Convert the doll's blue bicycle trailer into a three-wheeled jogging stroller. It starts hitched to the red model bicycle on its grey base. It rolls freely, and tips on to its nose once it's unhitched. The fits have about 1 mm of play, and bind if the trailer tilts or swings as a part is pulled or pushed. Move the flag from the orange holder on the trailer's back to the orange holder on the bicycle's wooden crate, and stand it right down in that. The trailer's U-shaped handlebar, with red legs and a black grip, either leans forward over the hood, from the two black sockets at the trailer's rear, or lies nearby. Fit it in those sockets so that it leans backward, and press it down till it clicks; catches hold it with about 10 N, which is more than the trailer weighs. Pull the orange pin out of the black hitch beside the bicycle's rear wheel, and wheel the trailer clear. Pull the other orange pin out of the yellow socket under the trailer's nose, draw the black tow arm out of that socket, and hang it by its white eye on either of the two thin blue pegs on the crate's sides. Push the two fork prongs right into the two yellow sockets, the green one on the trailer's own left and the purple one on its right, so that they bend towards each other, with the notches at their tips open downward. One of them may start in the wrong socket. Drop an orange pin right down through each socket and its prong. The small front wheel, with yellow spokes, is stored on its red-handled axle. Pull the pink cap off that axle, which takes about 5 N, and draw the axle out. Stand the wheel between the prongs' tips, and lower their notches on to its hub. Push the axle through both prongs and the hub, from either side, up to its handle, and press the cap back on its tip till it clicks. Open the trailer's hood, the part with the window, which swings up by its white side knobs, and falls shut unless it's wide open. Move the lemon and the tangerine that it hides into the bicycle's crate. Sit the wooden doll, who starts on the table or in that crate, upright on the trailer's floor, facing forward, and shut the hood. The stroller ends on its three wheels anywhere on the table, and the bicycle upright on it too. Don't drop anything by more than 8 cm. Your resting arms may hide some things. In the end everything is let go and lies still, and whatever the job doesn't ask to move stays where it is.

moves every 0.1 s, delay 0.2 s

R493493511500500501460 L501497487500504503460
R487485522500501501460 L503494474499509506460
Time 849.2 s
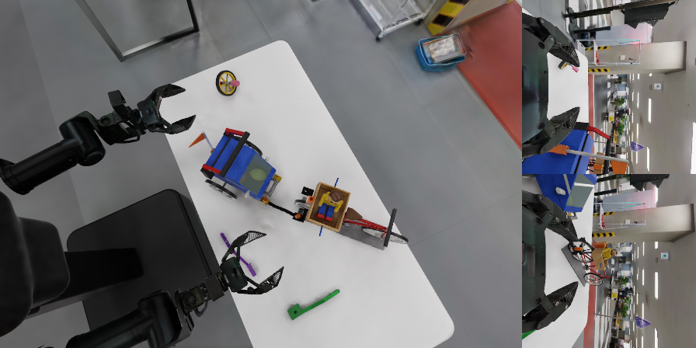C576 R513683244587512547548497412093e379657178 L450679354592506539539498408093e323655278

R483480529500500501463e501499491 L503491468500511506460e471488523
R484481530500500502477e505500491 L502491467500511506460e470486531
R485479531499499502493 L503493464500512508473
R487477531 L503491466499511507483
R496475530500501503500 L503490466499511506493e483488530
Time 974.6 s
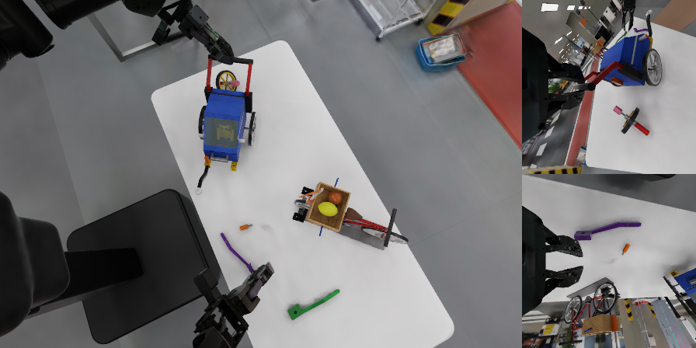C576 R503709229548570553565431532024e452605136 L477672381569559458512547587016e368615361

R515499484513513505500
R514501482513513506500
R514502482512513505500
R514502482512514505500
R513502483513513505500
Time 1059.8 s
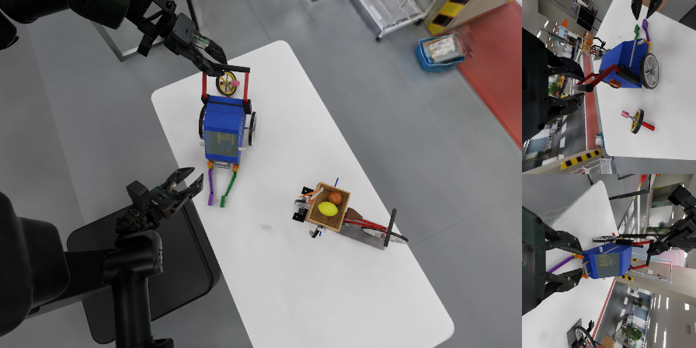C576 R449698301555540573583481448036e428654171 L472661367571567477513519597033e349611363

R515492487491486499500 L491486508488490500500
R522487486491485497500 L493487512487488500500
R520487487491485498500 L495489512487487501500
R521488487491485498500 L496490510486487501500
R521488487492485498500 L497489510486488500500
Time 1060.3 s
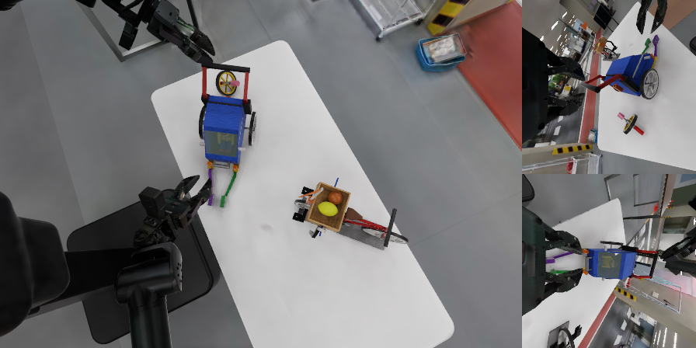C576 R455695295536552578593475473037e443644163 L466654371573564477498536593034e343606364

R522488486491485498500 L497491511486488500500
R521489486491485498500 L497491510486488500500
R520488487491485498500e519474495 L496493510486488500500
R520491485490485498500 L496493511486487500500
R522490486491486498500 L495494512487487501500
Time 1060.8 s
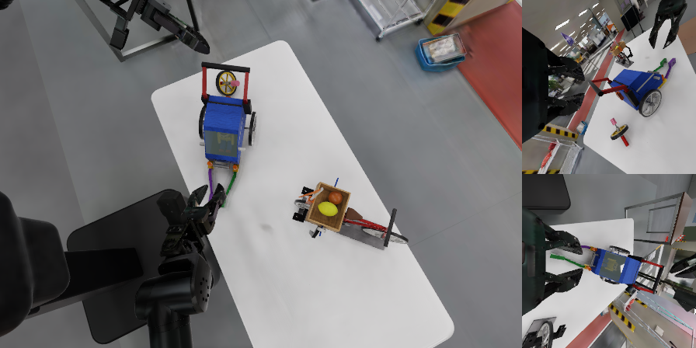C576 R462691288513565575596474506037e456629159 L464649374577559476479560578034e341607363

R523491486491486498500 L494496511487488501500
R521491486491485498500 L495496511486488501500
R521491485491485498500 L495497511486487501500
R521491485490486498500 L495498511487487501500
R521492486490486498500 L494500509487488501500
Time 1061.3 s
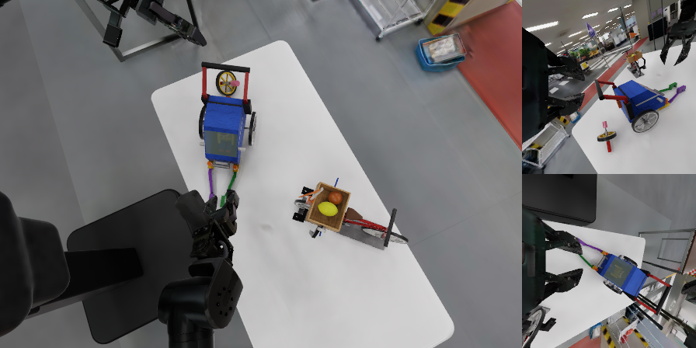C576 R470687281493577564589477538037e464616159 L462647377581554478463577553034e336607362

R520491487491485498500 L495499508486488501500
R520492486491485499500 L495499508486488501500
R520492487491485499500 L495500508486488501500
R520492487491486498500 L495500508486488501500
R519492486490486498500 L495501507486488500500
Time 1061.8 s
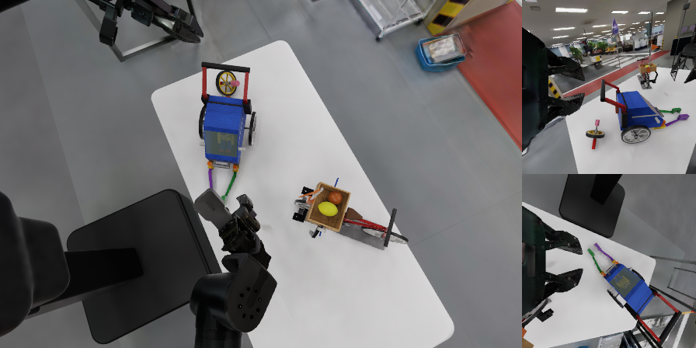C576 R477684274479586547576484563037e469608163 L459647381584552482453585525034e331609360

R519492486490485499500 L496500507486488500500
R519492487491485499500 L496503507486488501500e490511491
R520493487491485499500 L496505508486488500500
R513496493494492499500 L495510507486488500500
R507499499 L495513507486488501500
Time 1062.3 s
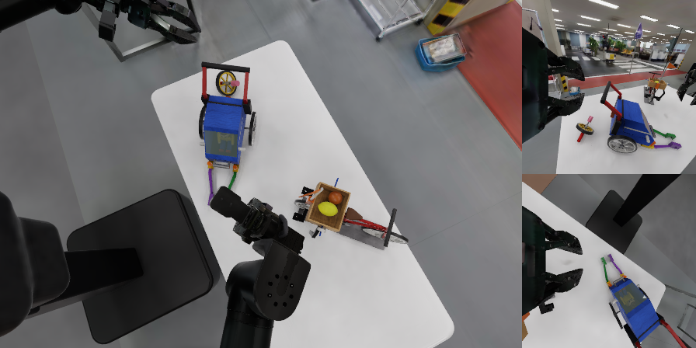C576 R486679265469593521552498586037e474602172 L457648385586549488450586488034e326617355

Re499504499 L495517507486488501500
Re499505498 L495522507485488501500
L495530506487489501500
L497534504490491501500
L497535504490492500500
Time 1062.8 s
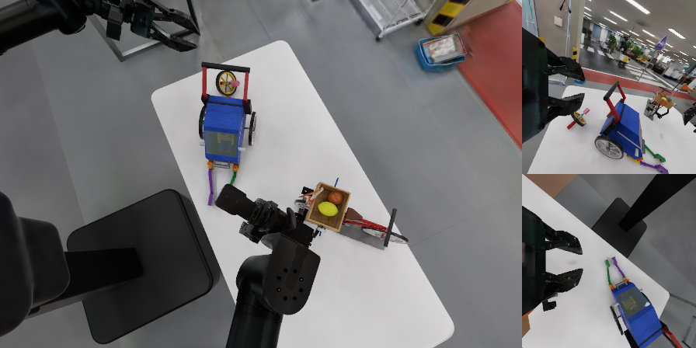C576 R488678264469594517548500588037e475601175 L454658388587548493454577457034e323624350

L497534506490492500500
L497534507491491501500
L498534507491492501500
L499520505494495500500
L499520506494494500500
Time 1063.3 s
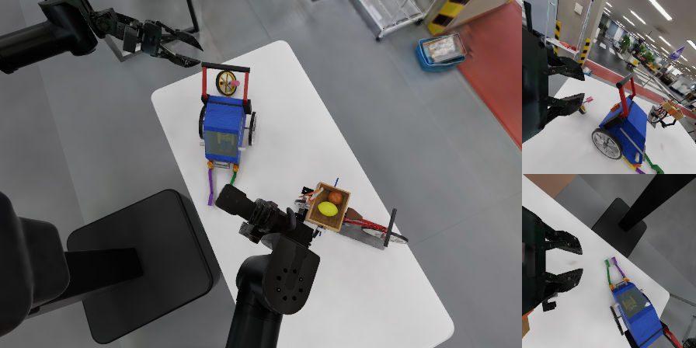C576 R488679264469594517548501588037e475602175 L452677390587549497460567438034e324631345

L499526507492492499500
L497536506491492500500
L499521505495495500500
L500520505494495500500
L499527507492493500500
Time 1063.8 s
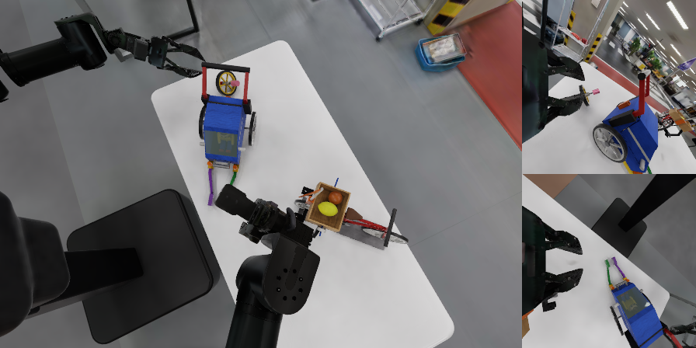C576 R488679264469594517548501588037e475602175 L451690391587550499466559427034e327636342

L498533506491492501500
L500520505494494500500
L500515506496495500500
L500516506496495500500
L500516505496496500500
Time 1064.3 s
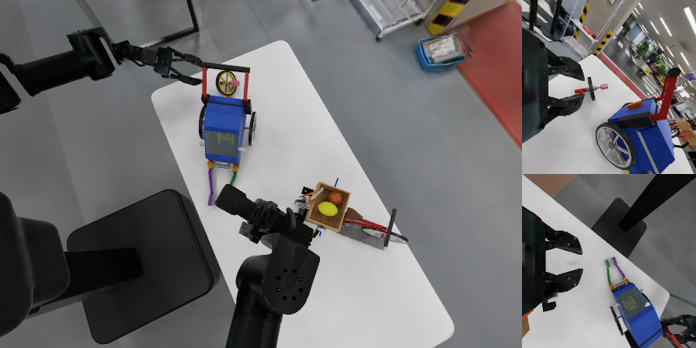C576 R488679264469594517548501588037e475602175 L449704393586551502473549417034e332641339

L500512504496496500500
L500509504497497500500
L500507503498498500500
L500506504498498500500
L501506504498497500500
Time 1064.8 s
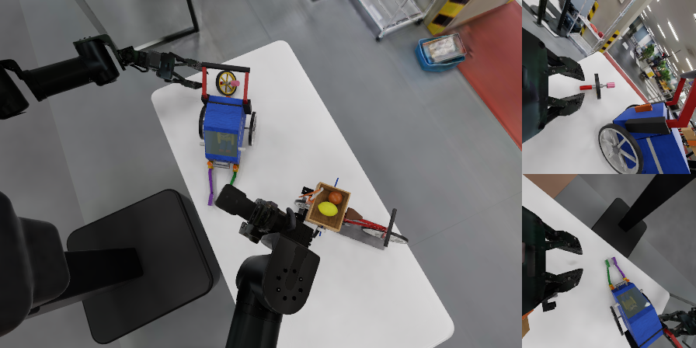C576 R488679264469594517548501588037e475602175 L449710394586551503477544413034e335644338

L501506503498497500500
L500506503498498500500
L500503504
L501500503
L502498502
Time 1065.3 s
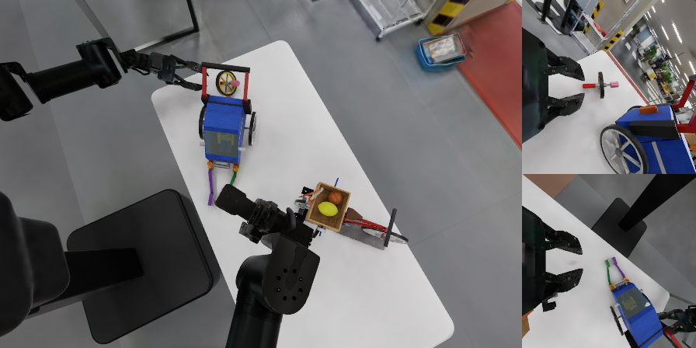C576 R488679264469594517548501588037e475602175 L448714394585552504479540411034e337645337

L501499502
L501499502
L501499502
L501499502
L501499502
L501499502
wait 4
L506504501500498499500
L513508501500497499500
L516510500500497500500
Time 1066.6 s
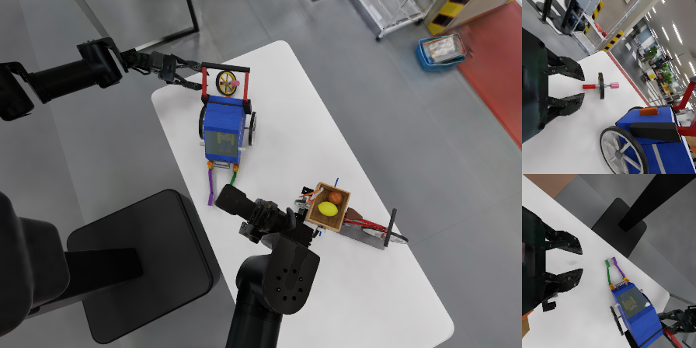C576 R488679264469594517548501588037e475602175 L449714395586551505481540411034e338645337

L515507501
L512506501500498500500
L507503501
L505503500
L505504501501499500500
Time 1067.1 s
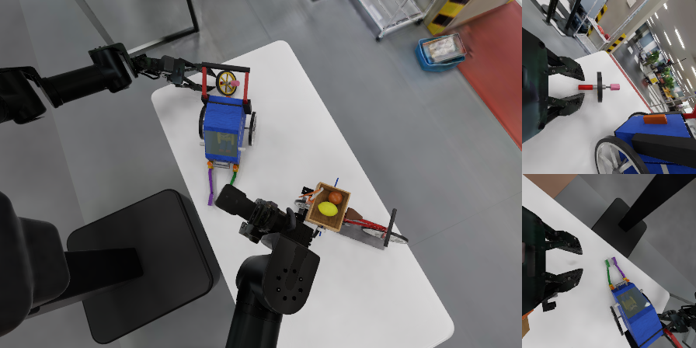C576 R488679264469594517548501588037e475602175 L455718395585551508485540410034e344647336

L507504500
L507504499500499500500
L507503500
L505503500500499500500
L502501500
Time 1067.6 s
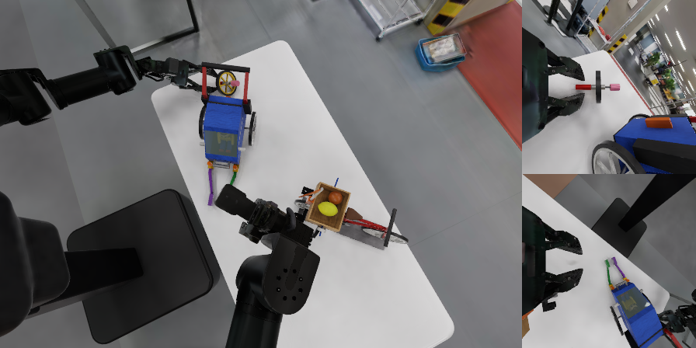C576 R488679264469594517548501588037e475602175 L458720395585551510486540409034e347648336

hold
hold
hold
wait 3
L500500500500500500466
L500500501500500500466
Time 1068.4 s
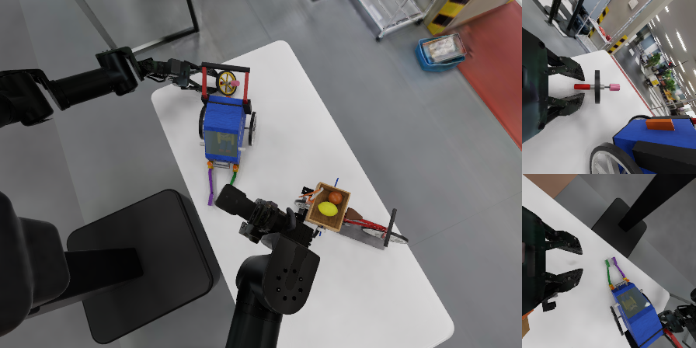C576 R488679264469594517548501588037e475602175 L459720395585551511487540409034e348649335

L500500501500500500476
L500500500500500500485
L500500500500500500485
L500500500500500500485
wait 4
L500482500
L500463500
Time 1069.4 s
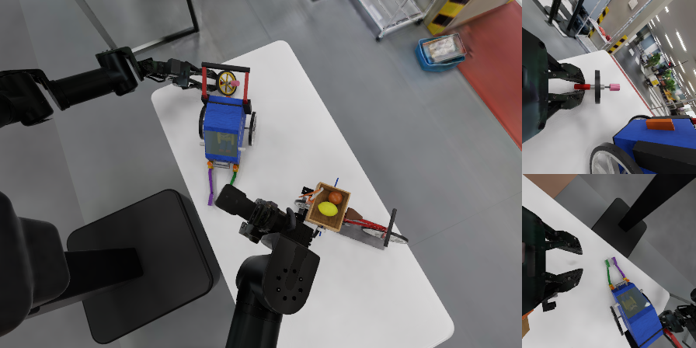C576 R488679264469594517548501588037e475602175 L459720395585551511487540409016e346648335

L489449496
L478448490
L467455484
L463457482
L461459482
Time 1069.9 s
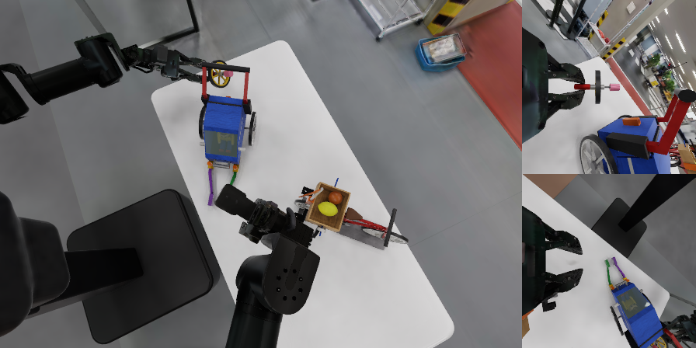C576 R488679264469594517548501588037e475602175 L455704394585551511488539409016e334645335

L462458482
L466461474499502503490
L469464466497503504490
L481474463496504505490
L490486465495503506490
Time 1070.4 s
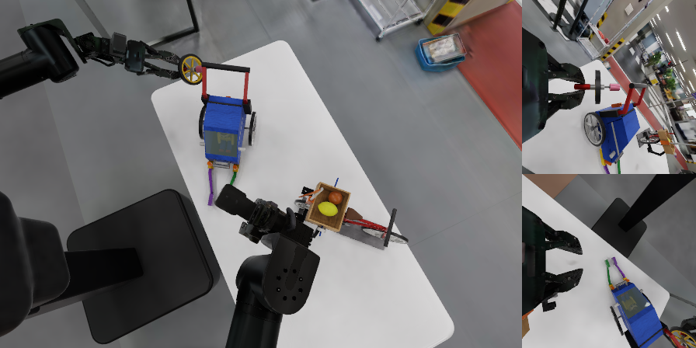C576 R488679264469594517548501588037e475602175 L435682381584554508485538409016e310636328

L495489464494504506490
L498492476496504504490
L501495477497504504490
L502498469494504506490
L505496461493505507490
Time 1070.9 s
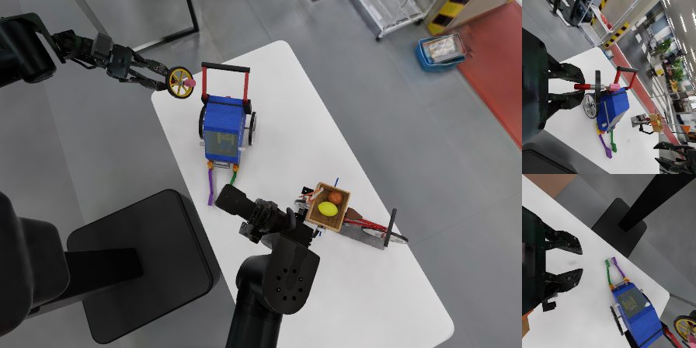C576 R488679264469594517548501588037e475602175 L430676366578562499477527407016e304631327

L504496474496504504490
L505496474496505504490
L504499468494504507490
L506496462494506507490
L506495475496504503490
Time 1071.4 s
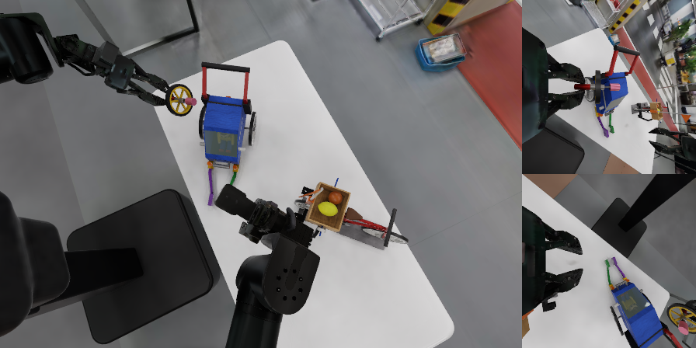C576 R488679264469594517548501588037e475602175 L431677351570570487469514406016e307629332

L505496476496504503490
L504498468494505506490
L506496462494506507490
L506496476497504504490
L506496476496504503490
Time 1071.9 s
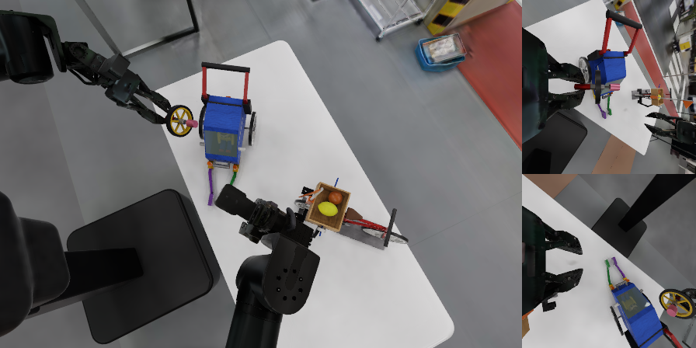C576 R488679264469594517548501588037e475602175 L431677334560576474462499408016e314630339

L504498469494504506490
L506496463494505506490
L507495477496504503490
L508496476495504503490
L507499469494504507490
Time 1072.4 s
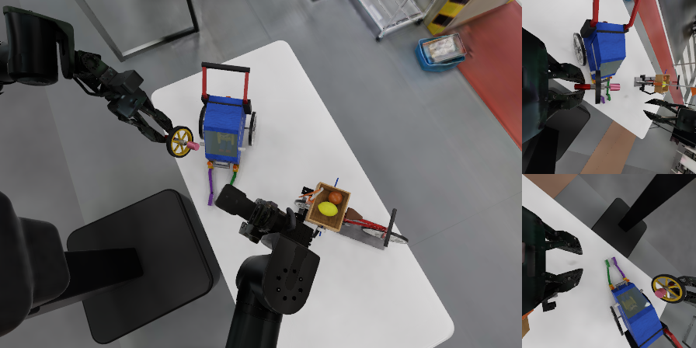C576 R488679264469594517548501588037e475602175 L432677319550579464456486411016e327634344

L510498463493505507490e542504512
L510496477495504503490e525494513
L512501485496503504490
L516506475494504507490
L519506469493504508490
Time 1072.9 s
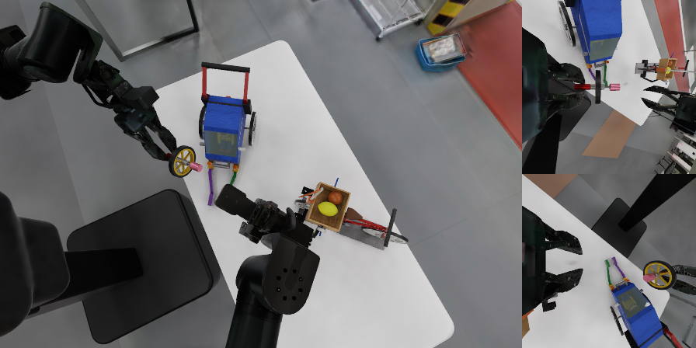C576 R488679264469594517548501588037e475602175 L435677305538579453453473416016e342636348

L515503482496503504490
L517505485496503504490
L522510481494503506490
L527512476493504507490e541494500
L518507485496503504490e526488506
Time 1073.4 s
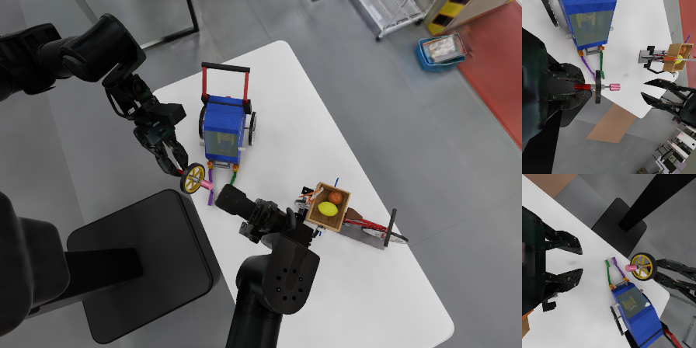C576 R488679264469594517548501588037e475602175 L442681294526578443452460422016e358635350

L519508489497503504490
L524511486495503506490
L527512482494504506490
L520508488496503504490e527487500
L516507490497502503490e523485501
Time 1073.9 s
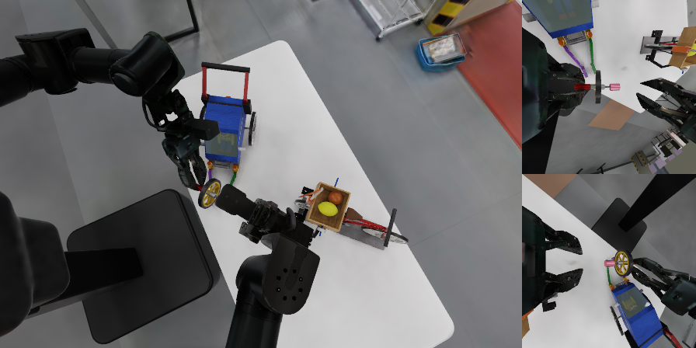C576 R488679264469594517548501588037e475602175 L453687284515574434452447430016e375633348

L516507493498501503490
L514506493498501503490
L512504493497502502490
L510503495498501502490e515490498
L509503495499501502490e513490499
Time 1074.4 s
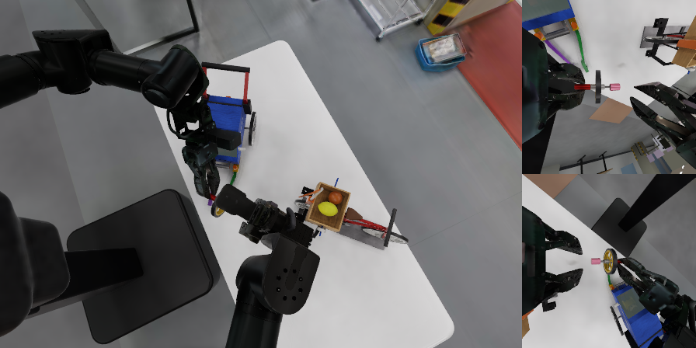C576 R488679264469594517548501588037e475602175 L461691279508571430453441435016e386629346

L508502498
L507501497499501501490
L507501496
L508502496498500501490
L505500497
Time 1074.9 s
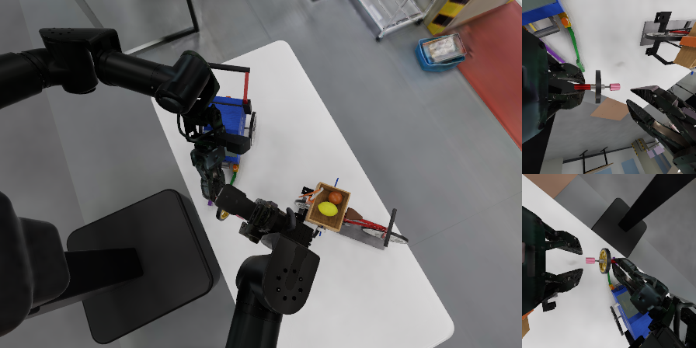C576 R488679264469594517548501588037e475602175 L464693277505570428454438437016e392627345

L503499500e504493502
L502498500e503493503
L502500504
L502499502
L502498501
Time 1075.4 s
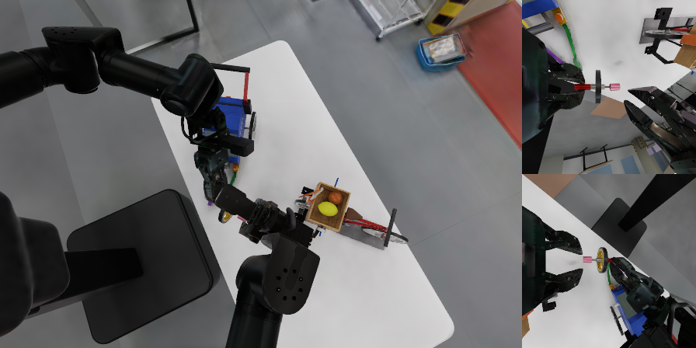C576 R488679264469594517548501588037e475602175 L465694275504568427454437438016e394625344

L502498501
L502498501
L502498501
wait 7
R497509500501501501500
R495516500
R495514498501501501500
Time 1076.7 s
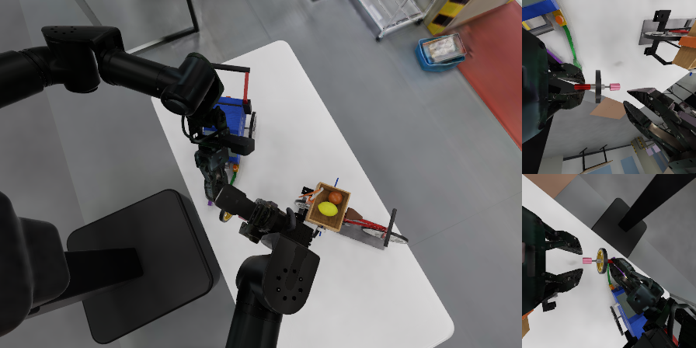C576 R488679265469594517549500587037e474602175 L466693276504569427454437438016e394625344

R497512499
R497511500
R497511500500501501500
R498508500
R498507500
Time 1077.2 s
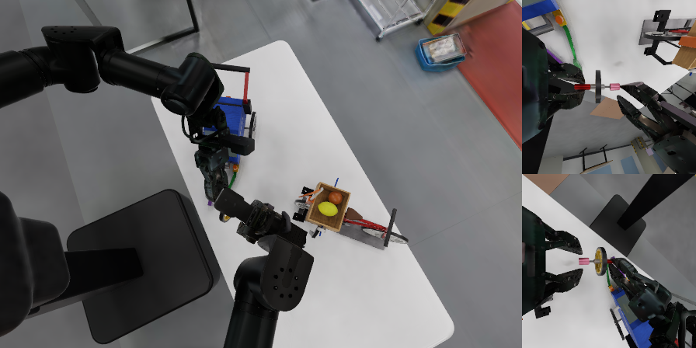C576 R486685265468593519550499587037e474605175 L466693276504569427454437438016e394625344

R497507502
R498508501
R498508501
R499506500
R499503500
